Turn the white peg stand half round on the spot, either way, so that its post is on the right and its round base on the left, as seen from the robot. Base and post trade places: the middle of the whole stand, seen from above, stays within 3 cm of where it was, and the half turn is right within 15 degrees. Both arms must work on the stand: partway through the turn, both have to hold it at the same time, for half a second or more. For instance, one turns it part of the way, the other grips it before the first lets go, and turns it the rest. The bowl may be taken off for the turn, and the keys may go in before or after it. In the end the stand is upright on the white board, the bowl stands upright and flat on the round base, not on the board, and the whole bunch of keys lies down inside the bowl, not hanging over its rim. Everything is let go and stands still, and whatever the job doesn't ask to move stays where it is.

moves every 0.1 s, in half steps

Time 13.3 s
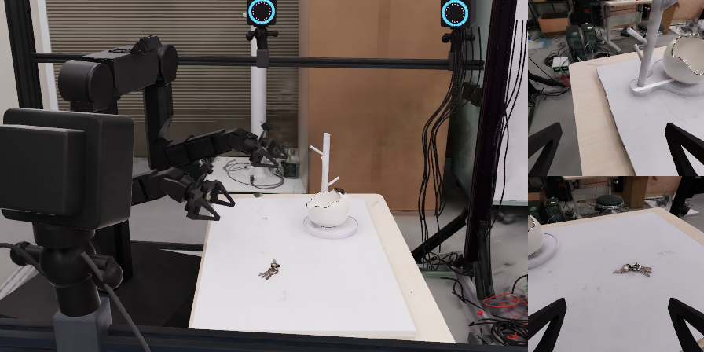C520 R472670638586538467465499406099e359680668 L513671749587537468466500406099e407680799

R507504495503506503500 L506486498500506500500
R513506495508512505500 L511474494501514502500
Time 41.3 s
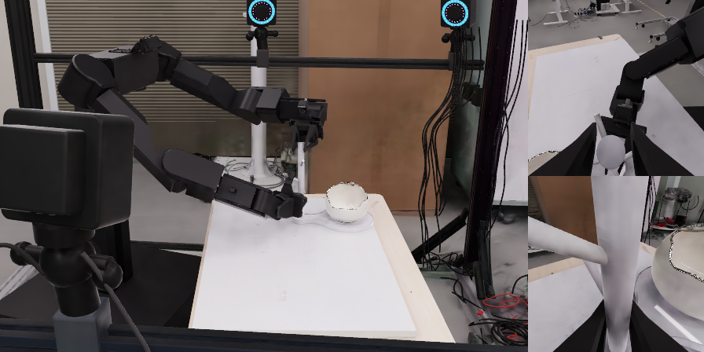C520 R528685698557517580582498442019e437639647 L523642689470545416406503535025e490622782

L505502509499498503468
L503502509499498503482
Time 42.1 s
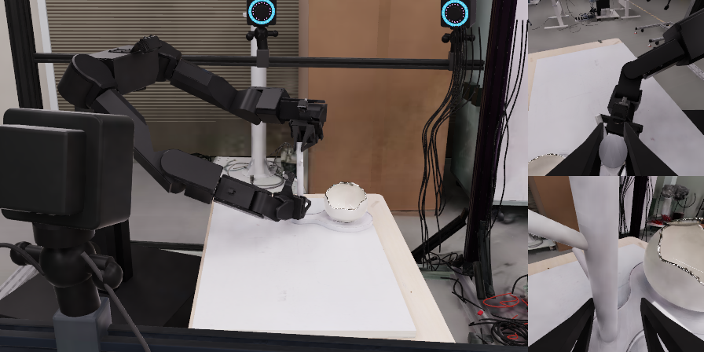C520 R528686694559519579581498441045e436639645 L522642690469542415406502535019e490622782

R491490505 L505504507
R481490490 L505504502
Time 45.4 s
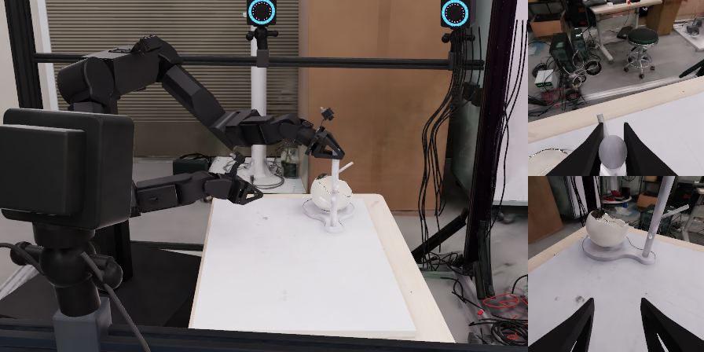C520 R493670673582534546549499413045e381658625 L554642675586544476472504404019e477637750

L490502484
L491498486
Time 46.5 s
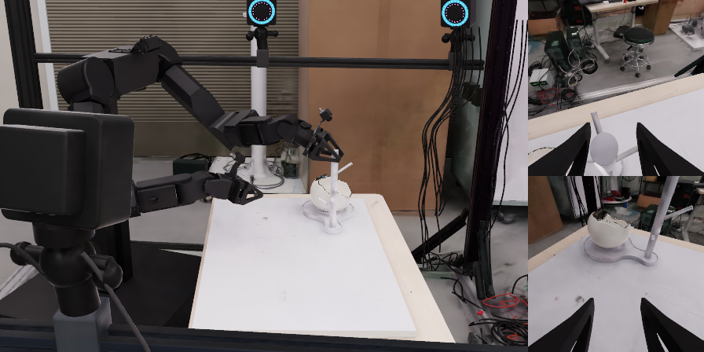C520 R493670673582534546549499413045e381658625 L552642672585545474470502405048e476637748

L506496511501498497511
L492490518e509496520
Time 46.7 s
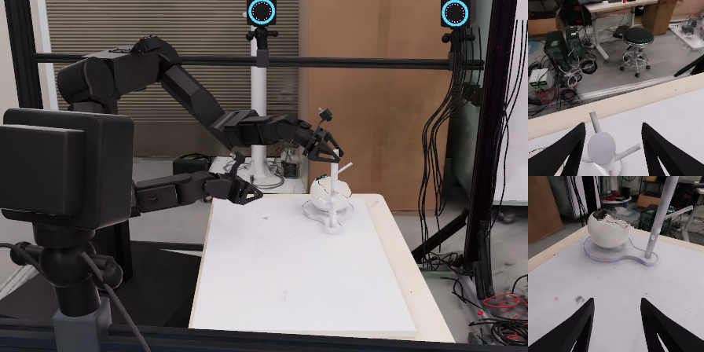C520 R493670673582534546549499413045e381658625 L552642671585545474470502405053e476637748

L477484523e512500527
L445464537501506496500
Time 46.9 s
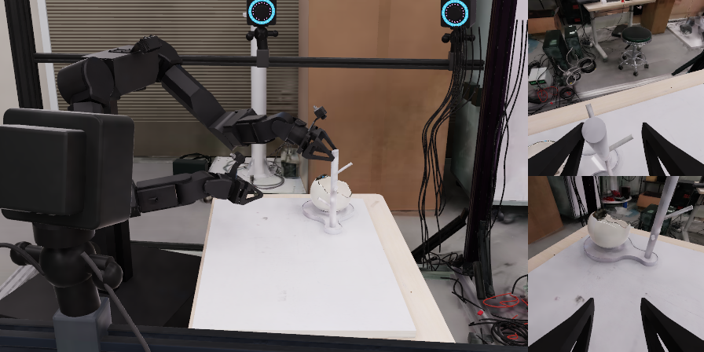C520 R493670673582534546549499413045e381658625 L547640671584546473469501405054e477637750

L426458565501510496500
L424466594497530492500
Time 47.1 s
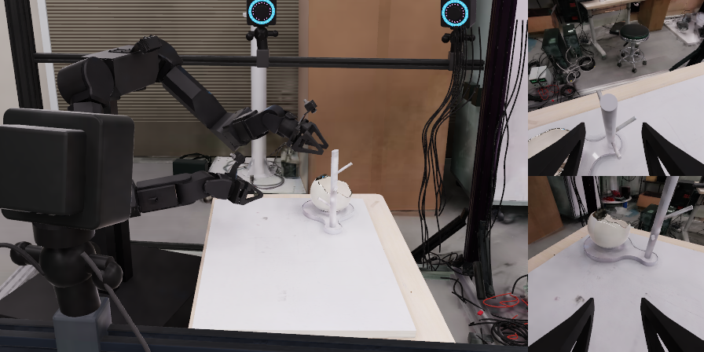C520 R493670673582534546549499413045e381658625 L539637677583546468463502407054e478640759

L429474609494548494500
L449480617495542498500
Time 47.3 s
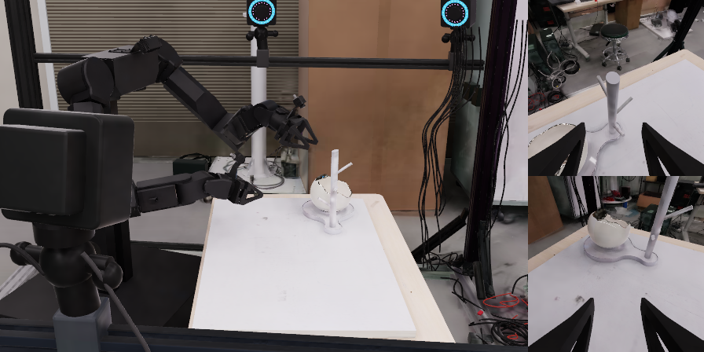C520 R493670673582534546549499413045e381658625 L532636687575546453447501415054e478644775

L464476605496530495500
L471478562496520495500
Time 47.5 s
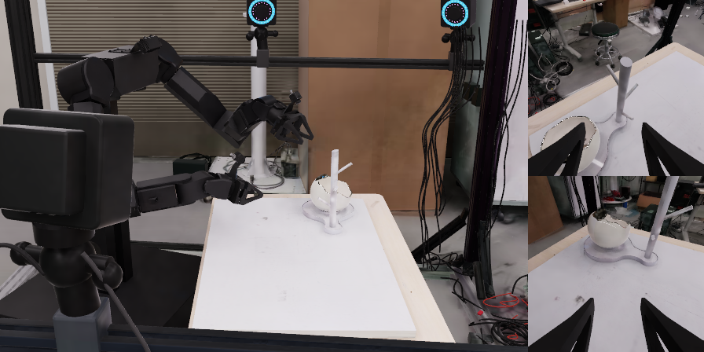C520 R493670673582534546549499413045e381658625 L529635695571545446439500421054e477645787

L481480541496512495500
L491498522500506500500
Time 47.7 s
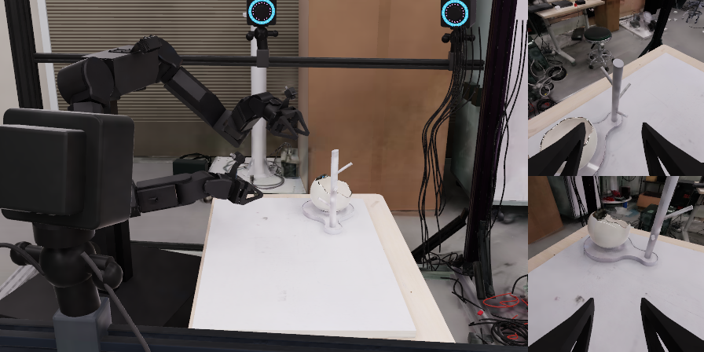C520 R493670673582534546549499413045e381658625 L526633696568544441435499424054e476646790

L506502523
L509502518e493506511
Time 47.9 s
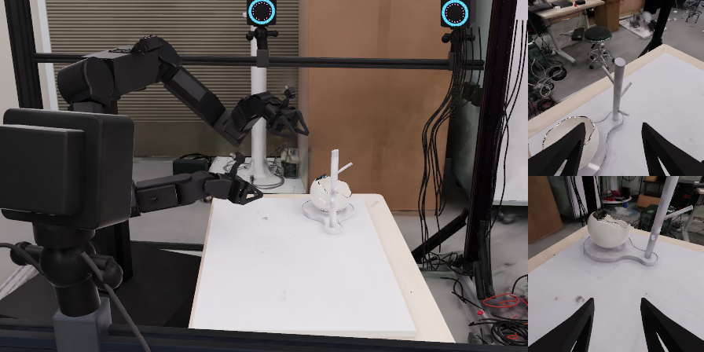C520 R493670673582534546549499413045e381658625 L526633697568544441435500424054e476646792

L507500514
L507502512
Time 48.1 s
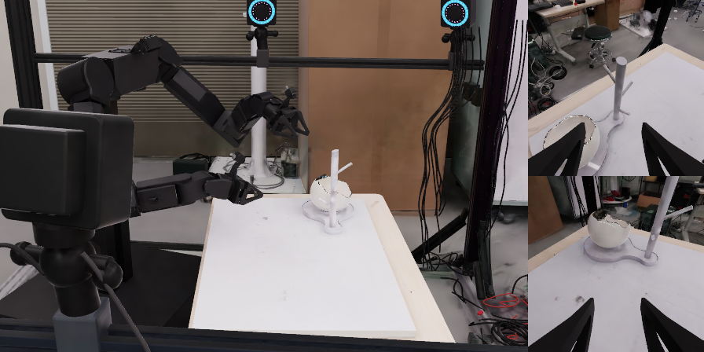C520 R493670673582534546549499413045e381658625 L526633698568544442435499424054e476646792

L506502511
L505500507
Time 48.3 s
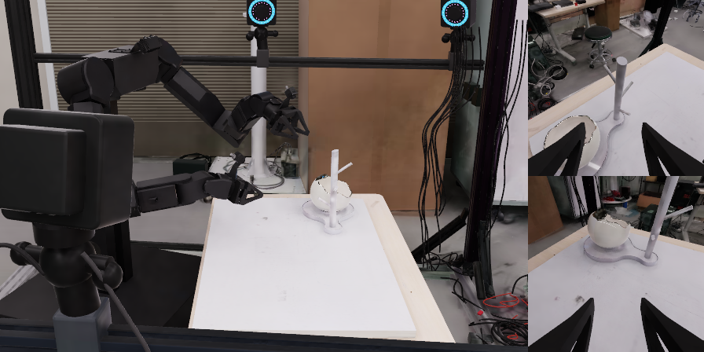C520 R493670673582534546549499413045e381658625 L526633698568544442435500424054e476646792

L503502508
L503500508
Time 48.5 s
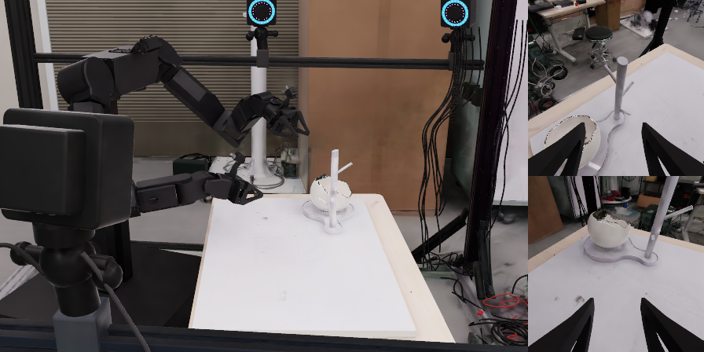C520 R493670673582534546549499413045e381658625 L526633698568544442435500424054e475646792

L502500506
L504500505
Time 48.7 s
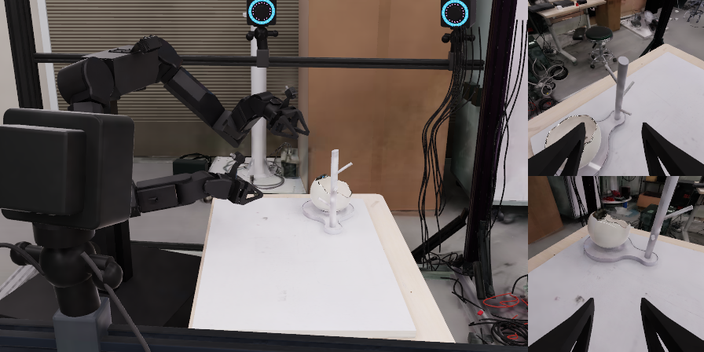C520 R493670673582534546549499413045e381658625 L527633698569544442436500423054e475646792

hold
hold
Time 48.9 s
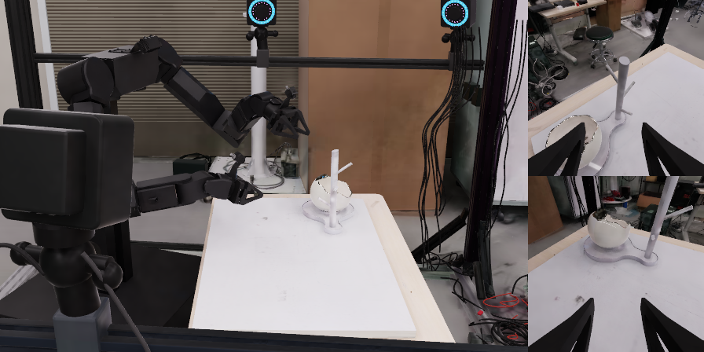C520 R493670673582534546549499413045e381658625 L527633699569544442436500423054e475646792

hold
hold
